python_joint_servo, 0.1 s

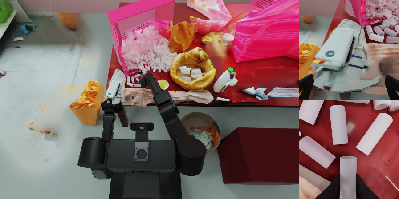R joints -56 -10 26 -26 -12 14 61, 633 18 34, 30 17 -94, 57 -82 3, 21. L joints -3 -5 2 104 6 0 -31, 450 239 81, 94 1 -35, 1 -100 1, 99. Camera -144 -30 1198, 48 0 -88, 2 -100 0
right.servo_j([-0.978, -0.177, 0.462, -0.452, -0.215, 0.236, 1.060])
right.gripper.move(0.021)
left.servo_j([-0.057, -0.092, 0.034, 1.814, 0.105, -0.003, -0.542])
left.gripper.move(0.099)

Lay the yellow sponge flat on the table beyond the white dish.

right.servo_j([-0.971, -0.120, 0.525, -0.528, -0.184, 0.413, 1.022])
right.gripper.move(0.017)
